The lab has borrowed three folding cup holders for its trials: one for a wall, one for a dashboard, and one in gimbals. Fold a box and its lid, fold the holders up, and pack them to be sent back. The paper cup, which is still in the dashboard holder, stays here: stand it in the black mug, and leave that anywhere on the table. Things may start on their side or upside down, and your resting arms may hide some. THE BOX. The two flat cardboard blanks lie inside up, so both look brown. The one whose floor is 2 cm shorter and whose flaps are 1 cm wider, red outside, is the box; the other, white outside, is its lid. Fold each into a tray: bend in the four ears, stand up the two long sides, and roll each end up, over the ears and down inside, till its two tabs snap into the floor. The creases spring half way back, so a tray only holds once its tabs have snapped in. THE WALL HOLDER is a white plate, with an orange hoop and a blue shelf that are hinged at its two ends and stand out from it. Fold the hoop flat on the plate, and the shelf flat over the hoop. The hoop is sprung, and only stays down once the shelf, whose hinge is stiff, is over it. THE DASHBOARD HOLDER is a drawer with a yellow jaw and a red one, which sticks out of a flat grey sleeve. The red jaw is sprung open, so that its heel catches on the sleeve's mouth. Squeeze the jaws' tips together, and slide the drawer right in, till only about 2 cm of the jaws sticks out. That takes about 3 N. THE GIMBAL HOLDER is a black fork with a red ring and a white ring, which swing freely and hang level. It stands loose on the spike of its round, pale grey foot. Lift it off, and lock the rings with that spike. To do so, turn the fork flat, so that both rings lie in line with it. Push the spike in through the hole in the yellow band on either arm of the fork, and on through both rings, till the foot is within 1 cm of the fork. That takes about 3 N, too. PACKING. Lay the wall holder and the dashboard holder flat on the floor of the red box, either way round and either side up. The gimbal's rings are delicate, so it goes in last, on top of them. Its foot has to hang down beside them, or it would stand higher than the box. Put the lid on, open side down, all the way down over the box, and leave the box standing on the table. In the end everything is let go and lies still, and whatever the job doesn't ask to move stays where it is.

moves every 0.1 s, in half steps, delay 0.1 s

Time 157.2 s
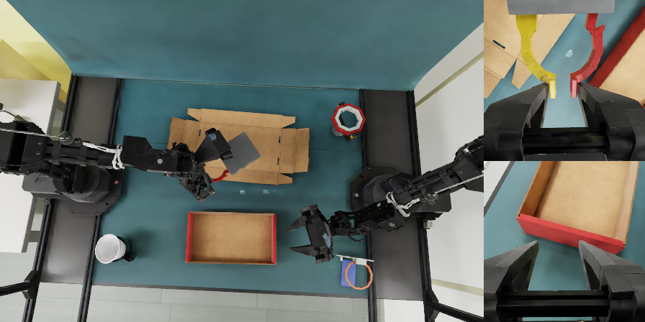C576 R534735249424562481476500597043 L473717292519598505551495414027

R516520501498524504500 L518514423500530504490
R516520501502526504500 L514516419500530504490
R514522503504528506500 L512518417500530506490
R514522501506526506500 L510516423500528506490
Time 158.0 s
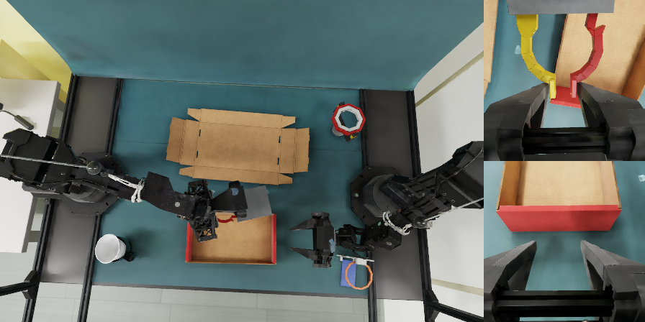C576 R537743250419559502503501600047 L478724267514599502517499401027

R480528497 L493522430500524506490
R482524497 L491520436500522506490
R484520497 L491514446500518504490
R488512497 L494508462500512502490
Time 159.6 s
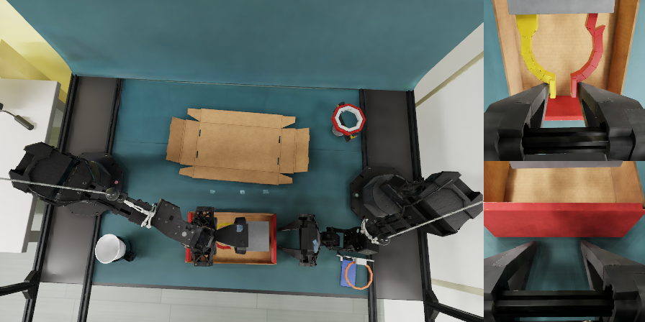C576 R529754250419558502502500600047 L478735253510599500498501400027

R496500498 L492502496
L492502496
L494500496
L494500494
R496500496 L494500494
R498498498 L494500494
L494500496
L494500496
L496498496
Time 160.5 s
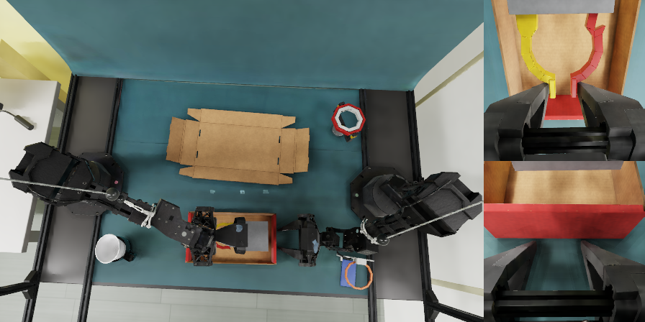C576 R529754250419558502502500600047 L477735253510600500498501400027

L496498496
L496498496
L496500496
L498514490500504500490
L497530486500506500490
L497550488
L498558494
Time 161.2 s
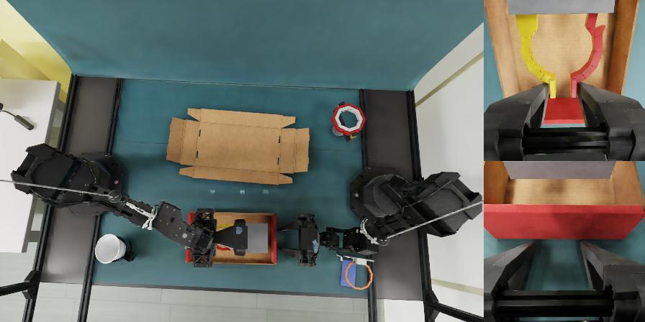C576 R529754250418558502502499600047 L477737252510599500497501400027

L498562498
L498560500
R488496499 L506548500
R478494499 L512536499
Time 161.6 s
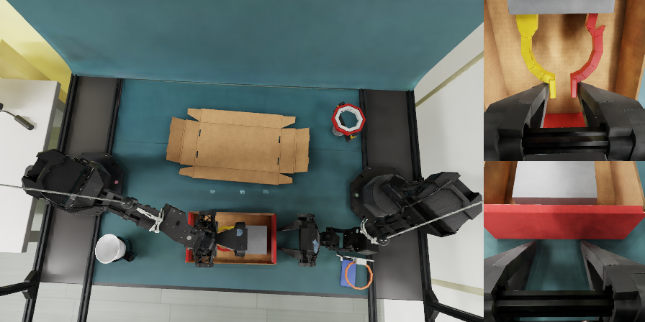C576 R529753250418558502502500600047 L478749251510599500496500400027

R482496503 L520522501
R492498502 L528510499
L538502500500500504490
L542498504500500508490
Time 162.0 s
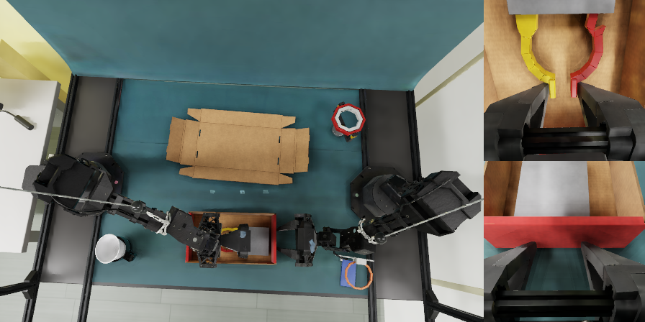C576 R527753250418557502502500600047 L480753250509600500495501400027

L544498504501500512490
L544498504499498512490
L542498504499498512490
L540498506501498512490
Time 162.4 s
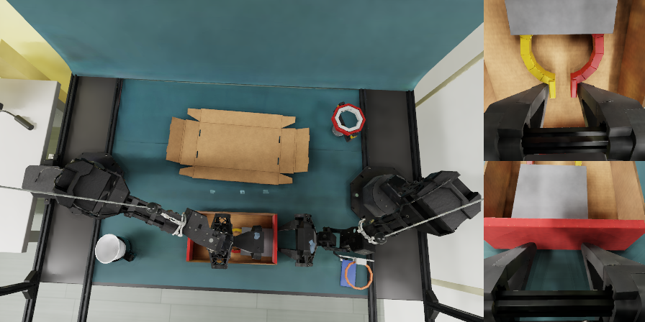C576 R527753250418558502502500600047 L487753250502600501494501400028

L540496506501498512490
L536498506501498512490
L528496505498498508490
L524498507500498508490
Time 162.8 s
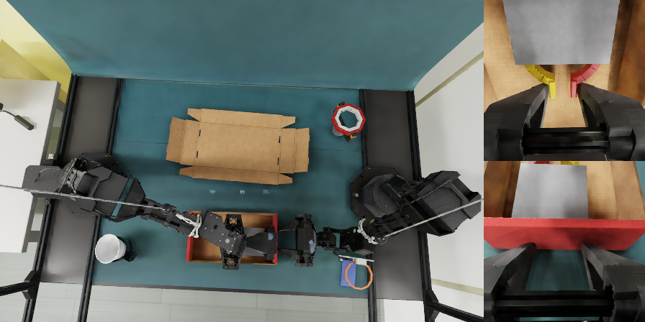C576 R527753250419558502502500600047 L493753249496600501494501400028

L520500509500498508490
L518500507500498506490
L516500507498498506490
L518500507498498506490
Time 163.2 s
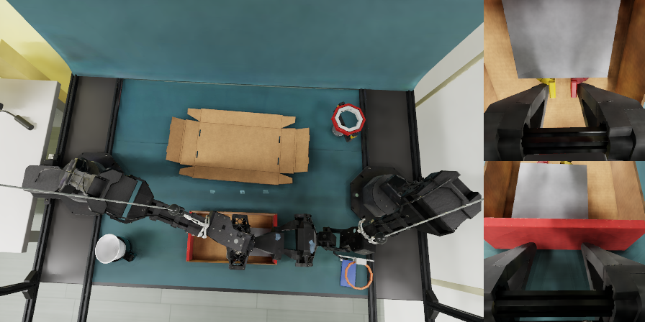C576 R527753250419558502502500600047 L496753249493600501494501400028

L516500507500498508490
L512502507
L512500509
L512496509
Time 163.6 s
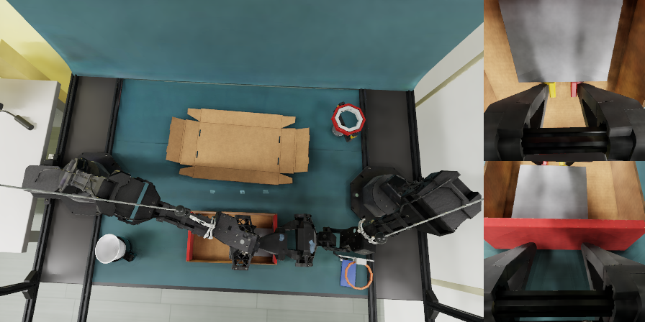C576 R527753250419558502502500600047 L497754249487599502494501400028

L512494509
L512492509
L512492509
L512492507
L512492507
L512492507
L512492507
L512492507
L512492509
L512492509
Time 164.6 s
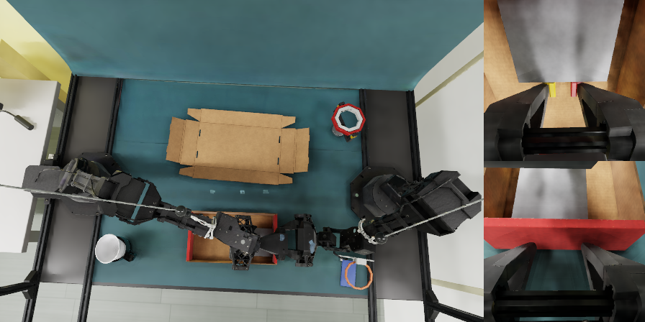C576 R527753250419558502502500600047 L497754249487599502494501400028

L510494509
L512494509498498496517
L512494509498498496517
L512494509498498496514
L508492510
L508494510
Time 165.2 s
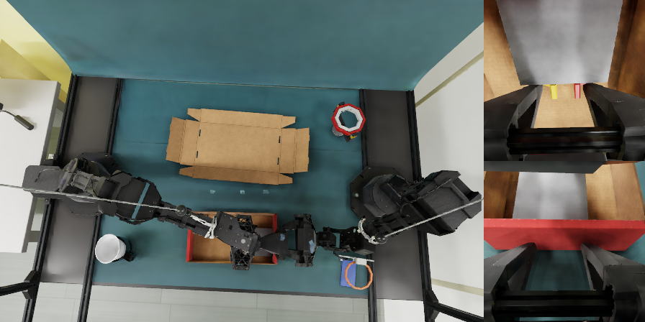C576 R526753250418558502502499600047 L497754249487599501494500400043

L506492508
L508490510
L508492510
L508490508
R526472499 L508452508
R550442500 L508410508
R548432498 L508380508
R534442498498500494500 L508360504
